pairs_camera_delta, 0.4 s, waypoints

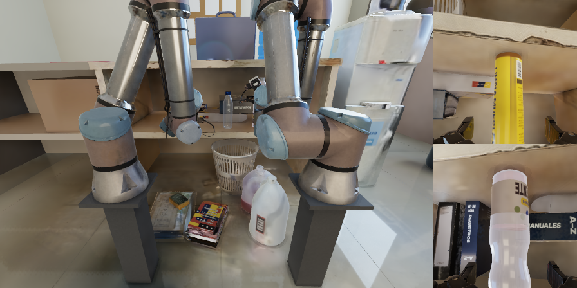R 233 -229 950, 20 -19 96, -98 -6 19, 88. L -130 -183 972, -14 -7 99, -99 7 -13, 88. Camera 333, -1 -92 -38

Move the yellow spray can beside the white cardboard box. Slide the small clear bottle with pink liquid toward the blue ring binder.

R: position x=+3 y=-4 z=+19 rotation rx=-0.1 ry=+0.0 rz=+0.0 | L: position x=-5 y=-6 z=+23 rotation rx=-0.1 ry=-0.1 rz=+0.0
